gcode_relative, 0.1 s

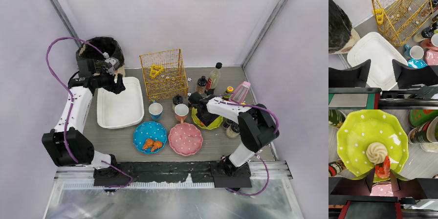R 274 -210 38, 27 -41 -87, -83 -56 1, 46. L 398 274 241, 68 -43 -59, -55 -84 -2, 70. Camera -119 17 849, 51 2 -86, -1 -100 -3

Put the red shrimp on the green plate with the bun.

T1 G91 G1 X-0.4 Y0.0 Z0.1 A0.1 B0.0 C0.3 S60.2
T2 G91 G1 X-10.2 Y-6.4 Z-5.8 A0.8 B1.1 C-1.9 S70.6
